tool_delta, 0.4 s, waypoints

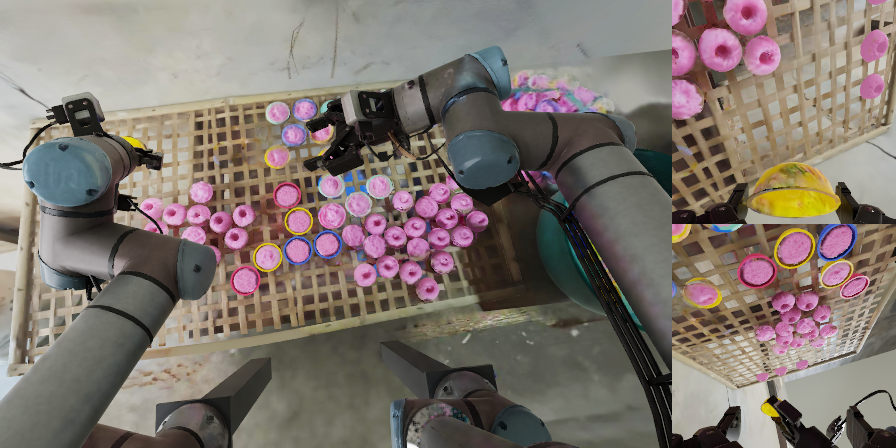R -31 519 272, -86 50 -11, -3 -25 -97, 86. L -397 598 299, -32 80 51, -92 -39 3, 72. Camera 800, 4 97 24, 100 -4 0

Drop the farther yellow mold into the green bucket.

R501500500500500500501 L456355416557479428460
